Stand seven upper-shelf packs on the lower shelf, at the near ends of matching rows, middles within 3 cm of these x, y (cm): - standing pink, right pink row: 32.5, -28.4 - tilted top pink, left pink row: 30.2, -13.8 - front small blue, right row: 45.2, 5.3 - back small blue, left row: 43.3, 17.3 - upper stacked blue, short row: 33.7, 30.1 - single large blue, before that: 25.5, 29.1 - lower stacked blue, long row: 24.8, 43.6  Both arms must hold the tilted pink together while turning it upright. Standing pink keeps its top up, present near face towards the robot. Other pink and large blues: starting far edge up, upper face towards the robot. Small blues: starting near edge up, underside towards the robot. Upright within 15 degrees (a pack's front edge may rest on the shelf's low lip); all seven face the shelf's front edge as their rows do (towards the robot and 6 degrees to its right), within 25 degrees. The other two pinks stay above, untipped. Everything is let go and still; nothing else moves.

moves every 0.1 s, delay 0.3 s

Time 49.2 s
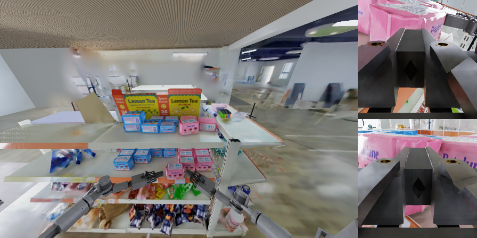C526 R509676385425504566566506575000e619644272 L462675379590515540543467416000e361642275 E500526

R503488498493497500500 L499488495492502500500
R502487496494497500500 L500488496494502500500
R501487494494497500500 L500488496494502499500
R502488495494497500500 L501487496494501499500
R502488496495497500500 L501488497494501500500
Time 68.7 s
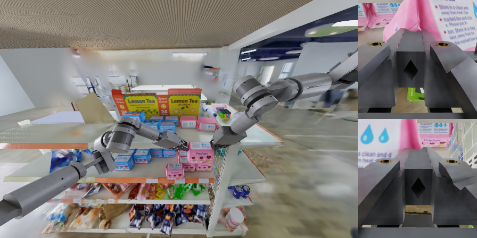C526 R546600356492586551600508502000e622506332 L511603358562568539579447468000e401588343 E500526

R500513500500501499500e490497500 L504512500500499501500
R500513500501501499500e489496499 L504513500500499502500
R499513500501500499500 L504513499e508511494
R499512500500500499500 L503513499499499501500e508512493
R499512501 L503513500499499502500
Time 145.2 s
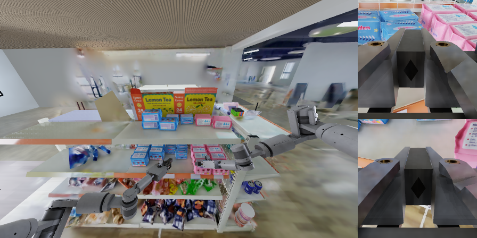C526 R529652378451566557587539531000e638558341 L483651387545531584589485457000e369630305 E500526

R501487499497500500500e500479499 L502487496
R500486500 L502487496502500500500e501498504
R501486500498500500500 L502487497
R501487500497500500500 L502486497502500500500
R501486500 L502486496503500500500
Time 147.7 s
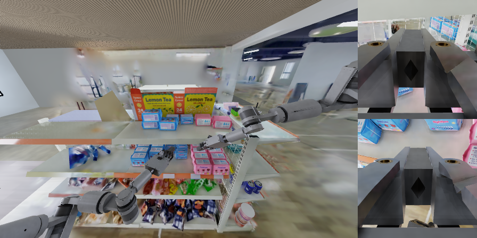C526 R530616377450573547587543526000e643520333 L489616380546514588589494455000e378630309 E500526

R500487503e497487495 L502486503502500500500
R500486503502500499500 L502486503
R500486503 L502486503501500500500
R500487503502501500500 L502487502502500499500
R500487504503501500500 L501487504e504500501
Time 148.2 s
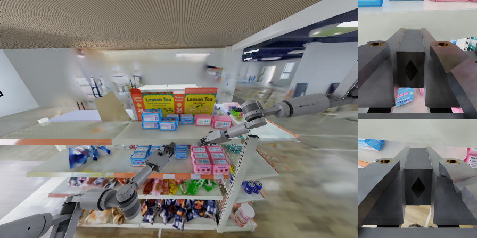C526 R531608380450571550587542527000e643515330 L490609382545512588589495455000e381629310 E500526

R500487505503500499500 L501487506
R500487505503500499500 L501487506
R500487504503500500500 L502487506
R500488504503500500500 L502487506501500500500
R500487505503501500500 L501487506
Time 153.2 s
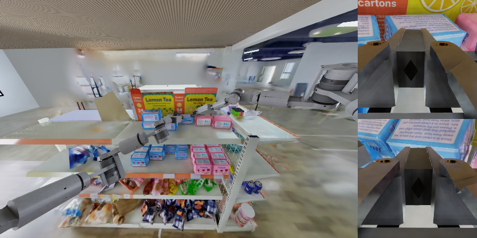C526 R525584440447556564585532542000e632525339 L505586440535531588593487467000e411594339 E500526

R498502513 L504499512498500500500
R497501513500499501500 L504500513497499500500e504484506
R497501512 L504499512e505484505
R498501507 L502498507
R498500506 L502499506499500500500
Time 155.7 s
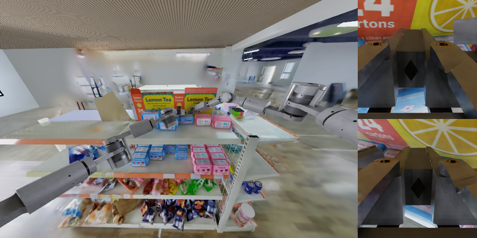C526 R523585460444553564583533546000e619540345 L510586459532540586595483472000e422574343 E500526

R499500502
L500500501e498494502
R499500501 L500500502e498493502
L499499502
hold
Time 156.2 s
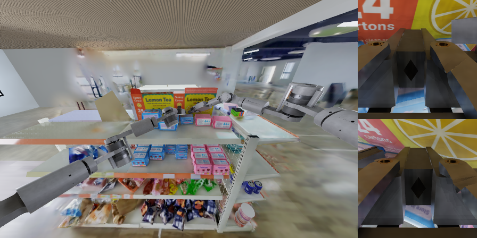C526 R523585461444553564583533546000e617540345 L511586459532541586595483473000e423573343 E500526

hold
hold
hold
hold
R500507499500499500500 L501507500499501500500
R500513500499499501500 L500513500499502500500
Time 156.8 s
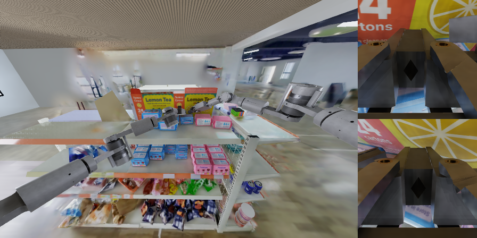C526 R522585461444553564583533546000e617541345 L511586460532541586595483473000e422572343 E500526

R501515500 L500514500500503500500
R500514500499500502500 L500514501
R501514500498499502500 L500514501500502500500
R501510500 L500510500
R501504494 L499505494
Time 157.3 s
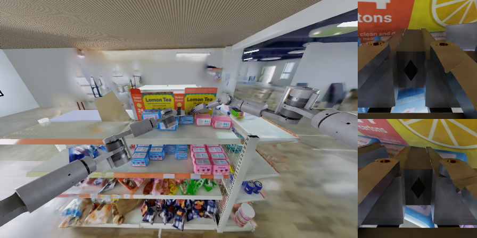C526 R522589461442552563581535546000e618544345 L511589460535540585594483470000e420574344 E500526

R501502487500501500500 L500502488
R501502486 L499503486500501500500
R502501487 L499502486e487504503
R502501486 L498503487e489503502
R502502486500501499500 L499502487
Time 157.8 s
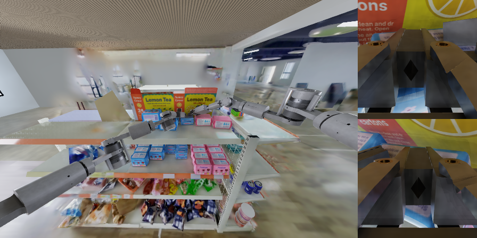C526 R522591458441552562581537546000e621544345 L512591456537539584593483467000e417577344 E500526

R501501486 L499502486
R501501487 L499502487499501500500
R502501487 L499502487
R502501487500501500500 L500501486
R502501487 L499502487
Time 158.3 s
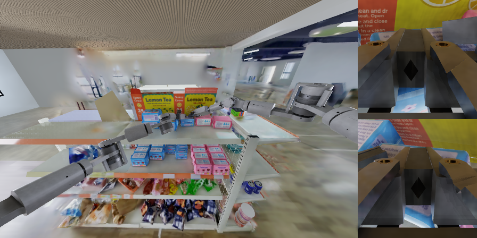C526 R522591450442552563581536545000e628538343 L511591448538539584592483466000e413580344 E500526

R501501486 L499502487
R501501487 L500502486500501500500
R501501487500501499500 L500502486
R501501486 L499502487
R501500486 L499502487
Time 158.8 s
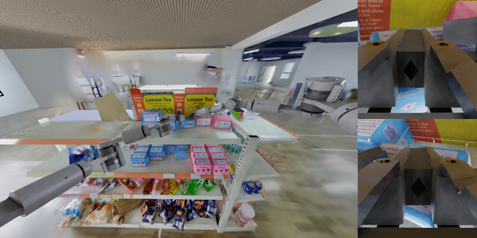C526 R522590443442552563582537544000e631533341 L511590442539539583592483465000e410582344 E500526

R502501487500501500500 L499502487
R501501487 L500502486499501500500
R501500486 L500502486
R501501487 L500502486
R501501486 L500502486500501500500
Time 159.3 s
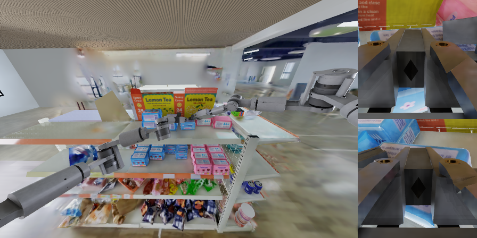C526 R522590436444552564583537543000e633527339 L511590434540539583592483464000e408585344 E500526

R501501486500501499500 L499502486
R501501486 L499502486
R501500487 L500502487
R500500487 L499502487
R499501487 L498502487
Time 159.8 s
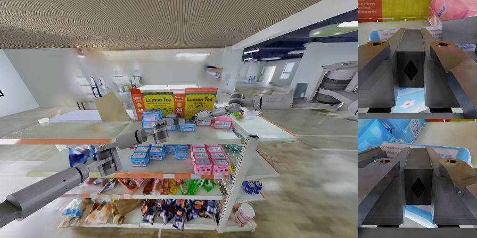C526 R521590428444552565583536542000e634522337 L511590427541539582591483463000e407587343 E500526

R498501486 L497502486
R498501486500501500500 L497502486499501500500
R498501486 L497502486
R498501486 L497503486
R499501487 L498502486
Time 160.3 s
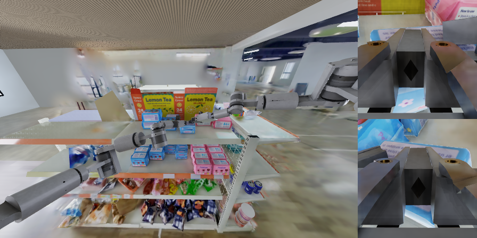C526 R520590420445552565583536542000e635520336 L510590419541539582591483462000e406589343 E500526

R498501487 L498502487
R497501487 L497502487
R497501486 L496502486
R497501487 L496502486
R496501487 L495503487
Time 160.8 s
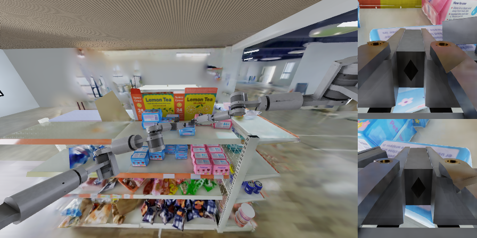C526 R519590414445552565583536542000e635519335 L508590413542539582591483462000e405591342 E500526

R496501487 L496502487
R497501487 L496502486
R498495491 L497497492
R500489497 L499491498
R500487500 L500487500
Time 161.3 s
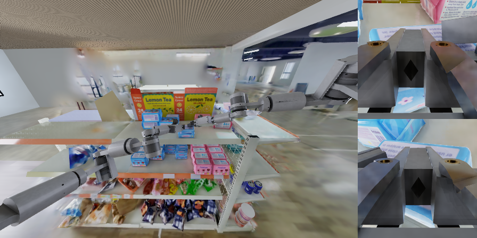C526 R516590407445552565583536542000e635518335 L506590406542539582591483462000e404592341 E500526

R500487501e503498498 L500486500501500500500
R503490500505499501500e508505499 L498490499504500500500
R504493499508498503500 L496494498506500500500e491501501
R507498498513496503500 L493498497510500500500e485509498
R510501497517494503500 L490500496514500500500
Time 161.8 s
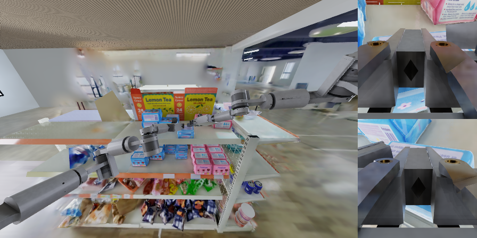C526 R515585405444550566583535544000e637519334 L505585405541539583591483462000e404591342 E500526

R511500497518494503500 L489502496514500500500
R511502498518494503500 L489502496513500501500
R506503498510496501500 L493503497507500501500
R506503498509497500500 L494502498507499500500
R507499498514495502500 L493500497511499500500
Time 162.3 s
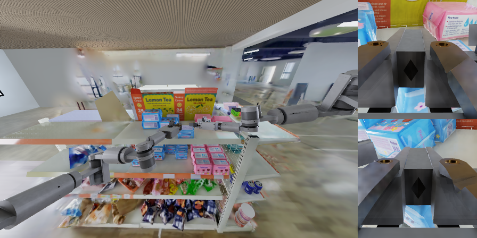C526 R520585404435527571576524560000e647531335 L500584403541518589591492460000e397597340 E500526

R507502498511496501500 L494501497509500501500
R507504498509497500500 L494501498507500500500
R506500498511496501500 L493501498508500500500
R507500498511496501500 L494502497508500501500
R505503499506497500500 L496501498505500500500
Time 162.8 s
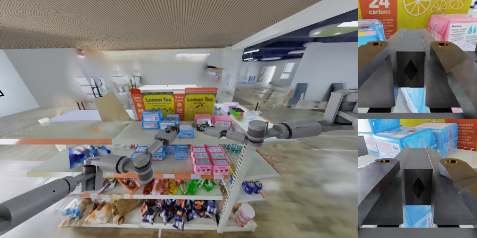C526 R523584403430512571572512569000e655545333 L497584402540504591591498460000e391602337 E500526

R504502499506497500500 L496501498505500500500e494509494
R504500499508497500500 L496501498506500500500e493509493
R505500498508498499500e506509496 L496502498506500500500
R505500499507498500500e505507496 L496501498506500500500
R503501499506497500500 L496500499505500500500
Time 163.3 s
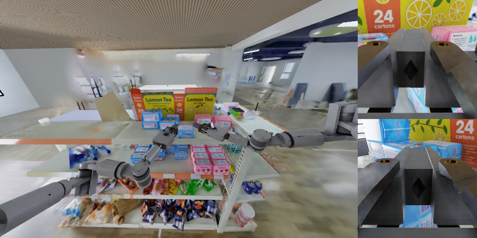C526 R525585401425501566566502575000e660555330 L494584401541493591591502459000e386606335 E500526

R503501499505498499500 L497501499504500501500
R503501499505498500500 L497501499504500501500
R503500499505498500500 L497500499504500500500
R503501498505498499500 L497501498504500500500
R503501499505498500500 L497501498504500500500
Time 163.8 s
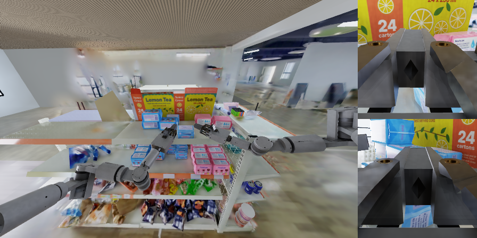C526 R527584400422494563563493577000e663560328 L492584400541485590591506460000e383607333 E500526

R503501499505498500500 L497501499504500500500
R503501499505498499500e502502498 L497501499504500500500
R503501499505498499500e501501499 L498501499504500500500
R503500499506498499500 L498500499504499500500
R503500499506498499500 L497500498504499501500
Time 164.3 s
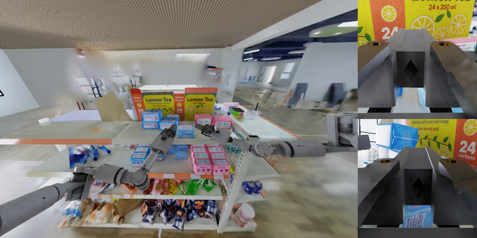C526 R528585400420489559560486579000e665565326 L491584399540478589591509460000e381608332 E500526

R502500499504499500500 L498501498
hold
hold
hold
hold
